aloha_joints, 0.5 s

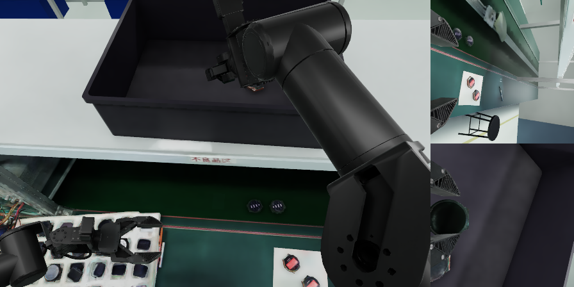R joints 39 -160 -51 -59 -139 54 -4, 664 -93 540, 61 30 -73, 44 -90 0, 54. L joints -21 82 -52 -130 51 -6 -29, 305 69 259, 15 -95 -28, -99 -16 1, 73. Camera 144 -139 1017, 53 9 -84, 8 -99 -6
[-0.364, 1.436, -0.910, -2.273, 0.892, -0.099, -0.514, 0.68, 0.685, -2.798, -0.898, -1.031, -2.434, 0.948, -0.069, 0.50]

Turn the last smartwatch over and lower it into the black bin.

[-0.364, 1.436, -0.910, -2.273, 0.892, -0.099, -0.514, 0.68, 0.848, -2.976, -0.875, -0.725, -2.358, 1.056, 0.051, 0.12]
